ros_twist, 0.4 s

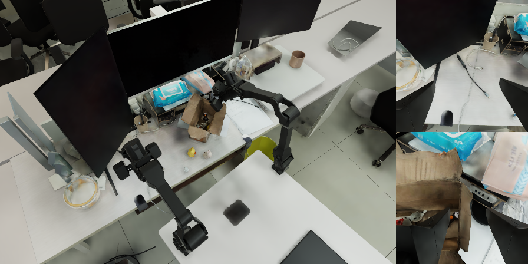R 482 -249 168, 68 27 -69, 42 -90 6, 48. L 352 298 300, 75 -3 -66, -2 -100 2, 85. Camera -224 422 1230, 45 -36 -82, -62 -78 0

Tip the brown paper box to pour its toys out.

right_twist: {linear: {x: 0.018, y: 0.007, z: -0.034}, angular: {x: -0.06, y: -0.02, z: -0.01}}
right_gripper: {position: 0.048}
left_twist: {linear: {x: 0.000, y: 0.000, z: 0.000}, angular: {x: 0.00, y: 0.00, z: 0.00}}
left_gripper: {position: 0.085}
